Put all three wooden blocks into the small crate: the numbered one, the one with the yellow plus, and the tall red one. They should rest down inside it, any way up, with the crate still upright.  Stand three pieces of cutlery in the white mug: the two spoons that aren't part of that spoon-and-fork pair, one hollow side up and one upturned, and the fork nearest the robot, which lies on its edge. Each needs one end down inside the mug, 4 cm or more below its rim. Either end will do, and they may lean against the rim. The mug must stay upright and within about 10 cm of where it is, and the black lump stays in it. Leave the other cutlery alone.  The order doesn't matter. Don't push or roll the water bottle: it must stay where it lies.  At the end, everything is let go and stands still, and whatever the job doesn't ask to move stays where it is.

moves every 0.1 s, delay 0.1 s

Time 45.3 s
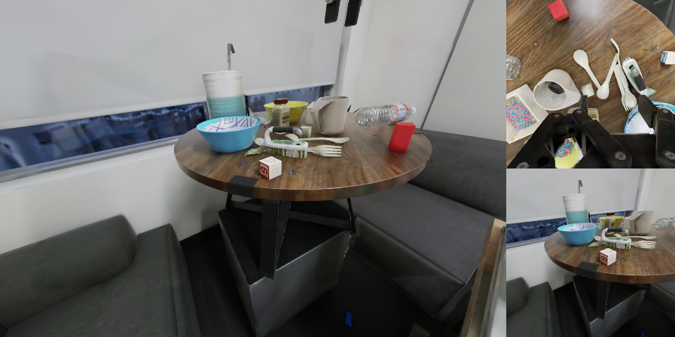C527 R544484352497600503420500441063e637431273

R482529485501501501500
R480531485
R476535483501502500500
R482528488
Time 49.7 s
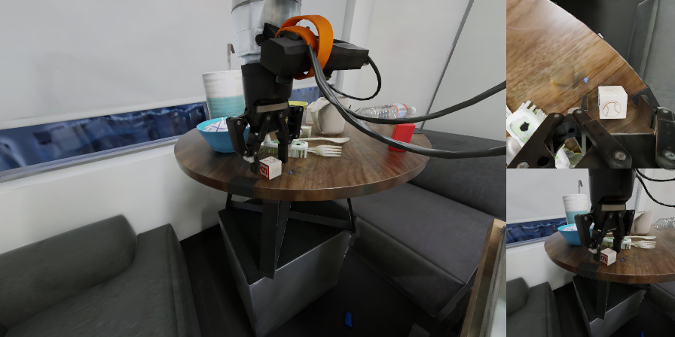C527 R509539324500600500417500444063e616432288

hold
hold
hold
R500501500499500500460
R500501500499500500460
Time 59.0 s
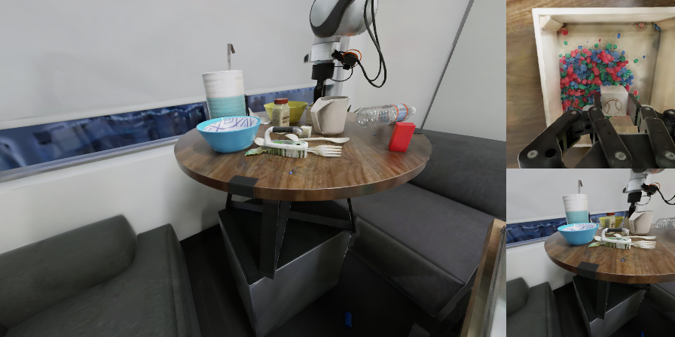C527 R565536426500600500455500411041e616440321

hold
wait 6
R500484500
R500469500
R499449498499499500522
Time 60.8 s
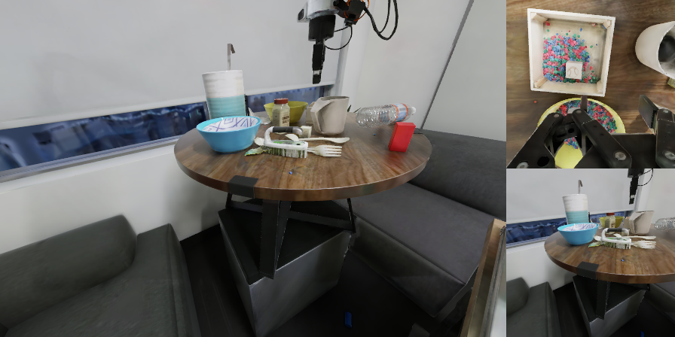C527 R554509410502600500466501406063e618435309

R481512456498497497500
R489509469
R488510470500498498500
R486513470500498499500
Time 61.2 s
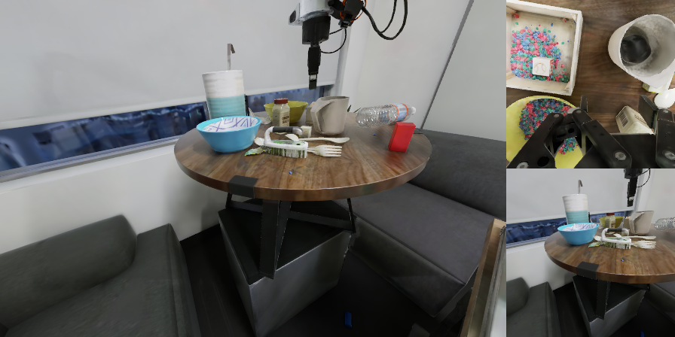C527 R549512399505600498470500404063e619433305

R482516465500498499500
R486513474
R486513474501499499500
R487513476501499499500
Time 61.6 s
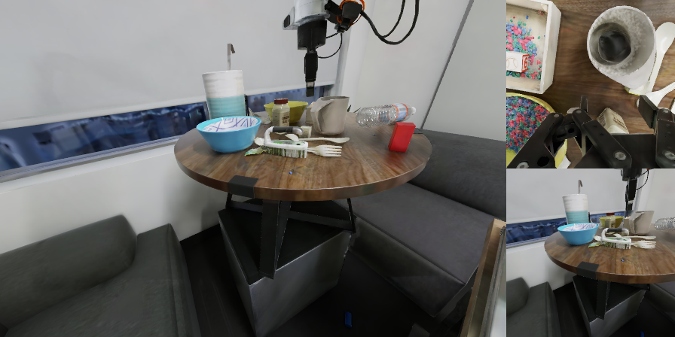C527 R544517390506600498474499403063e619433301

R487513476501499499500
R488512478501499500500
R492508485
R494507489
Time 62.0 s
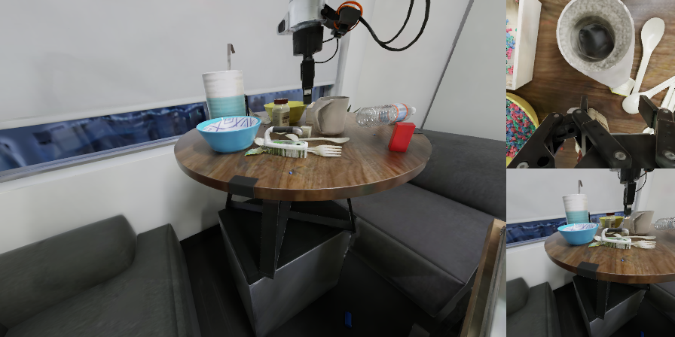C527 R541521383507600498477500403063e619432299

R494505491500501500500
R494505491
R493505491
R493505492
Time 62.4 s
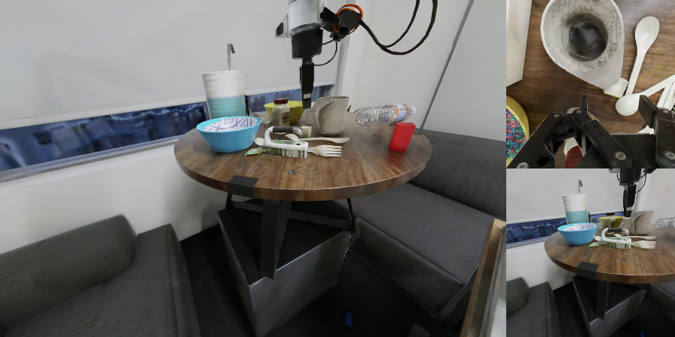C527 R540522380507600498478499402063e619432298

R493504492
R493504492501501500500
R493503493
R495502495
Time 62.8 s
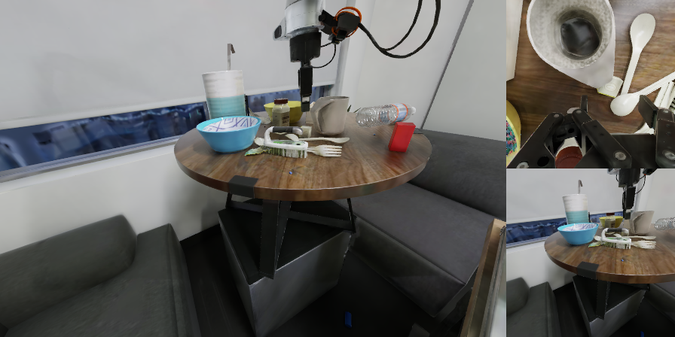C527 R538524378507600498479499402063e619432298

R497500498
hold
hold
hold
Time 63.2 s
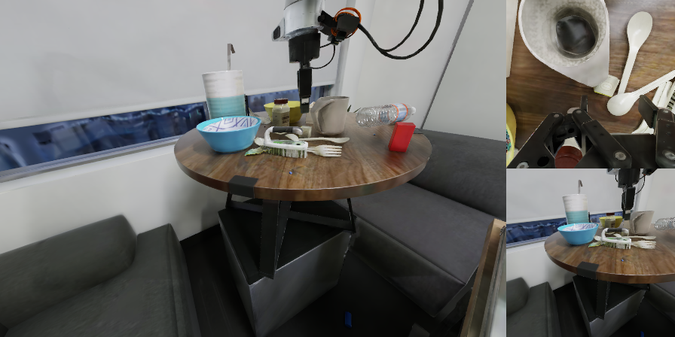C527 R538524377507600498479500402063e619432298

hold
hold
hold
hold
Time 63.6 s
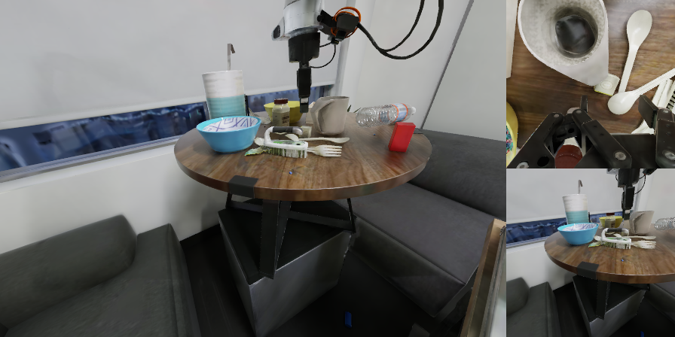C527 R538524377507600499478500403063e619432298

hold
hold
R501512500498502496500
R501522500497503492500
R500525499497503491500
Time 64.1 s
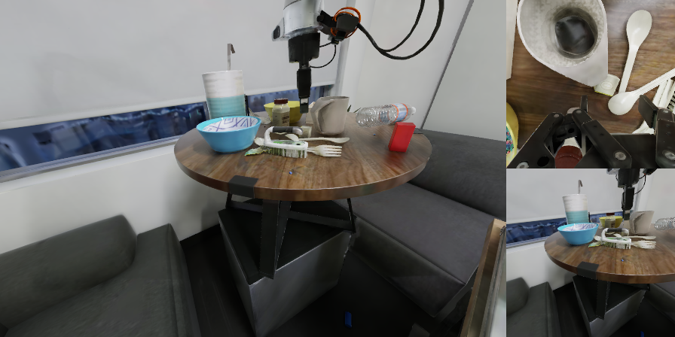C527 R538525377509600499476501403063e618432298

R499527500496502492500
R498524500496501494500
R498520501497501496500
R497516502498500497500
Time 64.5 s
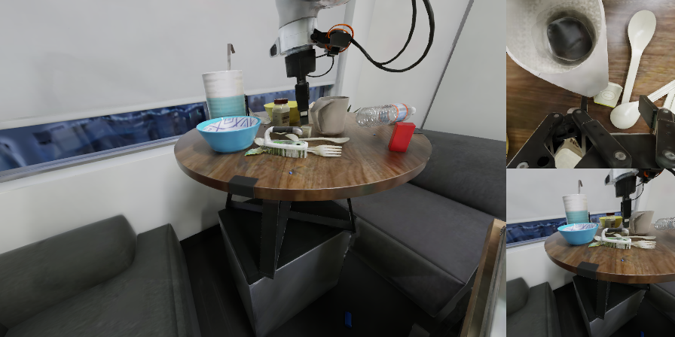C527 R539533376515599497475501403063e616433301

R496511502
R495510502
R495511502
R495512502
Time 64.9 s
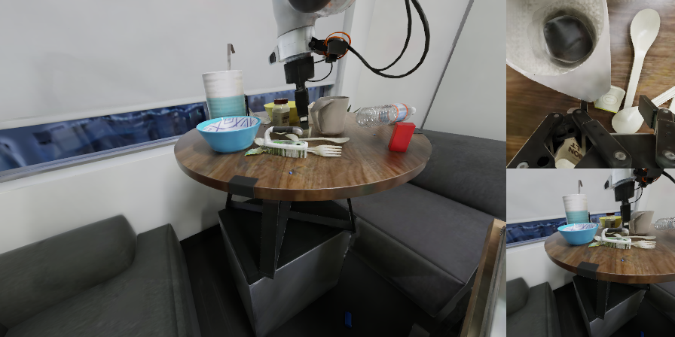C527 R539535376517599496475501403063e615434303

R496514502
R496512501
R496509501
R496506501
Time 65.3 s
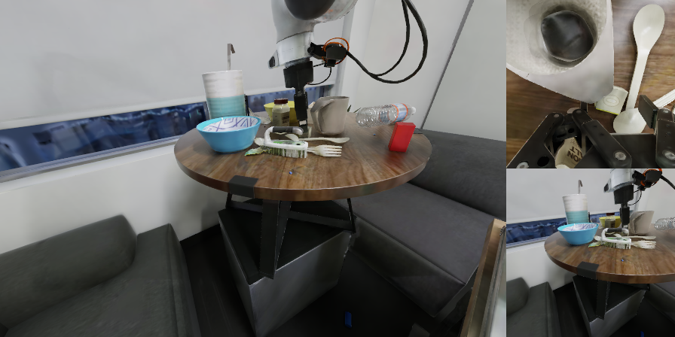C527 R539538376517599496475501403063e614434304

R497505501
R497504501
R497504501
R497504501
R497503502
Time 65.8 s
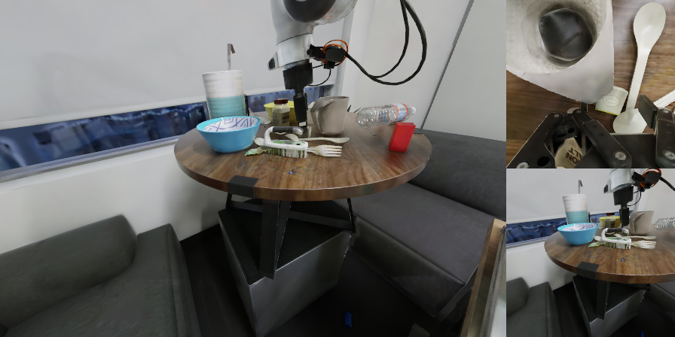C527 R539539376517598496475500403063e614434304

R498501502
R499499502
R499498503
R499498502
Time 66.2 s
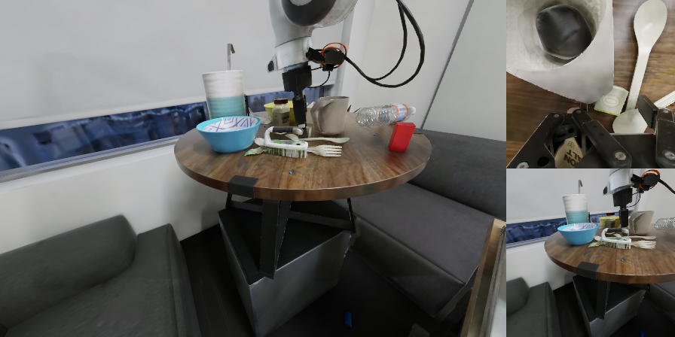C527 R538539376517598496475500403063e613434305

R499498501
R500499500
hold
hold
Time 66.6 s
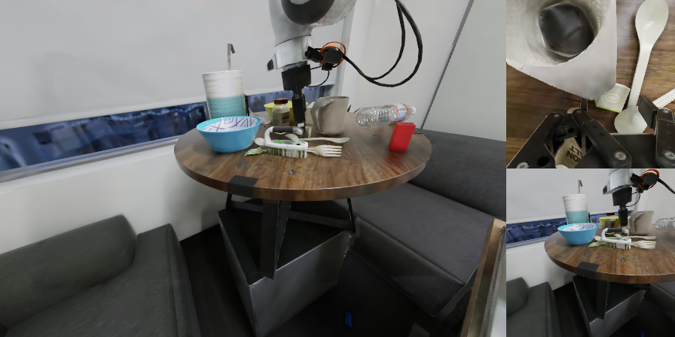C527 R538539377517599496475500403063e613434305

hold
R501500499499500500460
R501500499499500500460
R501500499499500500460
R501499499499500500460
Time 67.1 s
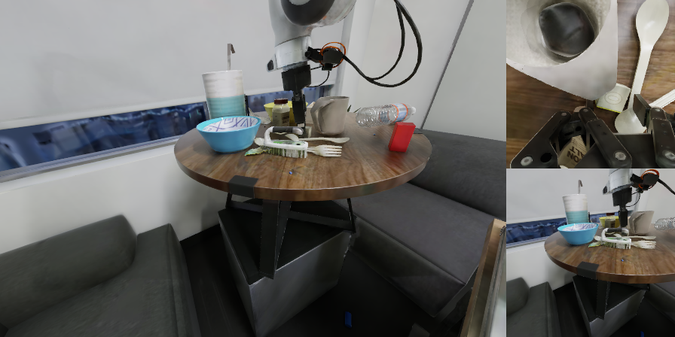C527 R538539377517599496475500403043e613435305

R500499499499500500460
R500499499499500500465
R500500499500500500467
R499500499500500500467
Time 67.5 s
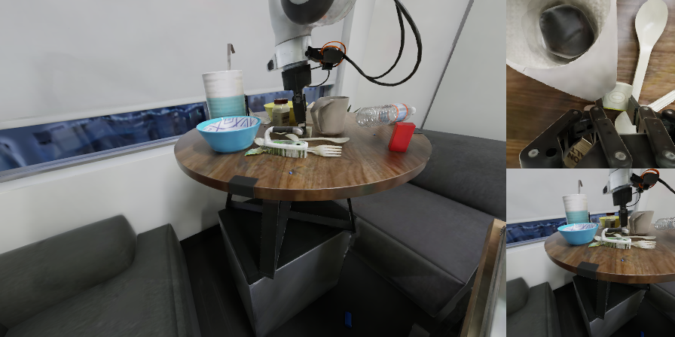C527 R538539377517598496475500403032e613435305

R499500499500500500467
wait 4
R497492497
R493483495
R493472495
R494464495
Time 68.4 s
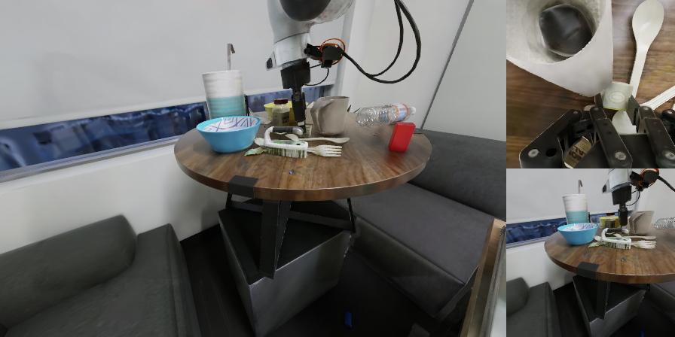C527 R537536376518598496475500403032e613434305

R496451496500502501490
R498441495500503501490
R500431496500505502490
R501425497500506502490
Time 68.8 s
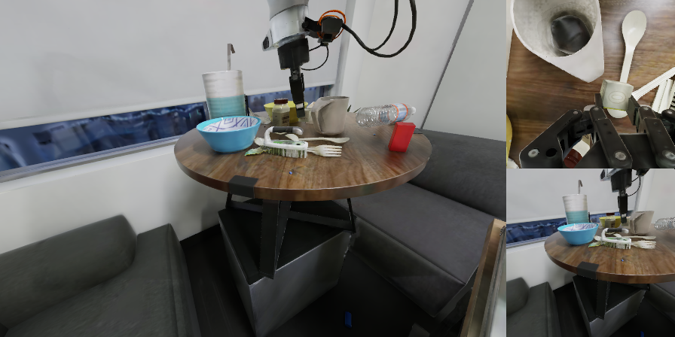C527 R536521376518598496474500403032e614434303

R511430508500506502490
R521438521500506502490
R529462531499506502490
R533483536499505502490
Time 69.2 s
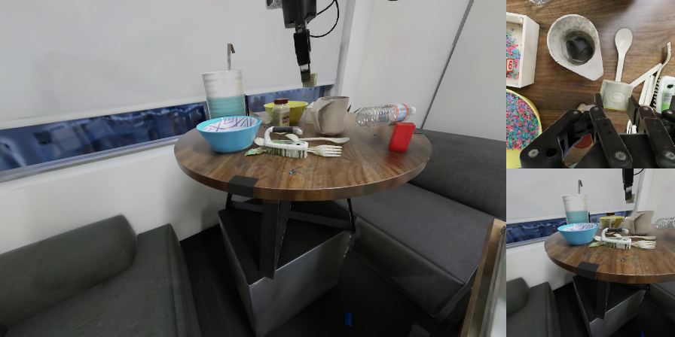C527 R541501380518598496468502405032e616433302

R534498537498503501490
R524503526
R522508526498501501490
R522511527
